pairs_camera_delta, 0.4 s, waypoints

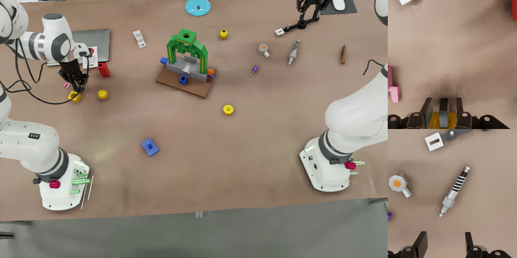R 487 -477 1118, 5 59 80, 100 -8 0, 50. L -539 -194 1226, -6 62 78, 96 24 -12, 32. Camera 1057, -1 -41 -91

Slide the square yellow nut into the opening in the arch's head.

R: position x=+0 y=+0 z=+0 grip=-1 | L: position x=+0 y=+1 z=+3 rotation rx=-0.1 ry=-0.1 rz=+0.3 grip=-32
